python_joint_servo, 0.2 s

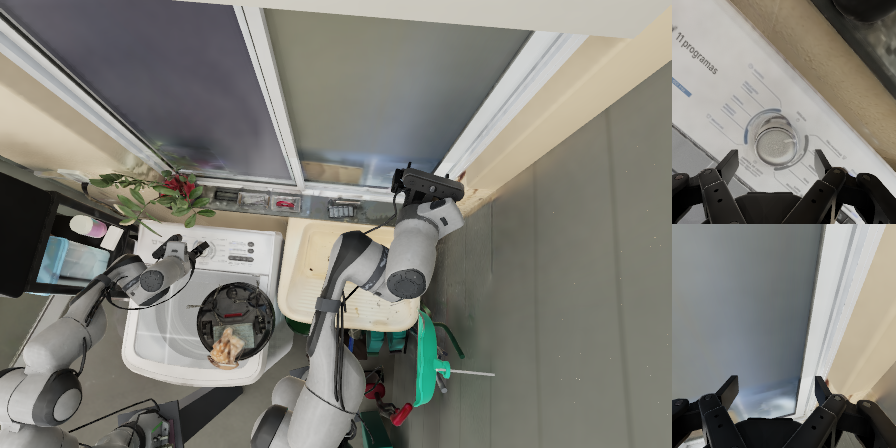R joints -43 -13 2 -105 14 150 -17, 526 -757 681, 73 -47 -50, -54 -84 1, 88. L joints -6 33 -19 -116 50 167 -93, 606 15 68, 38 -14 -91, 37 -88 29, 88. Camera 261 -467 1496, 22 -5 -97, -23 -97 0
right.servo_j([-0.745, -0.230, 0.037, -1.835, 0.249, 2.624, -0.298])
right.gripper.move(0.088)
left.servo_j([-0.103, 0.580, -0.330, -2.016, 0.874, 2.914, -1.625])
left.gripper.move(0.088)

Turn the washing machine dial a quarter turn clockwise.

left.servo_j([-0.128, 0.636, -0.303, -1.969, 0.896, 2.922, -1.641])
